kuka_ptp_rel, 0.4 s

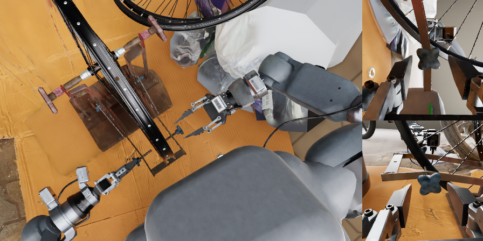R joints -65 48 -6 75 28 40 -65, 248 -62 206, -1 99 -14, 100 2 8, 45. L joints 73 -44 5 -74 -73 35 68, 231 96 212, 15 -99 -3, -4 -4 100, 44. Camera 98 27 1428, 14 -8 -99, -50 -87 0

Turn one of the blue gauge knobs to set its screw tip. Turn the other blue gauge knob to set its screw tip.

R: PTP_REL {A1 -0.59, A2 0.81, A3 1.50, A4 -0.09, A5 9.43, A6 -20.72, A7 -6.31}
R: GRIP(19.6)
L: PTP_REL {A1 -1.59, A2 1.61, A3 3.72, A4 -0.17, A5 6.33, A6 -22.92, A7 3.07}
L: GRIP(19.0)
